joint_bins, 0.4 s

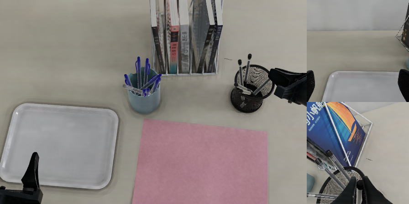R joints -21 107 -40 -75 -56 65, 396 -259 111, 70 58 -42, 34 -79 -52, 7. L joints -4 2 0 0 19 -1, 181 285 183, 96 -5 -26, -5 -100 0, 100. Camera 3 -4 853, 40 2 -92, 1 -100 -2

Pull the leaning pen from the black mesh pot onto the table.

131 98 124 111 143 151 0 128 128 128 128 128 128 255
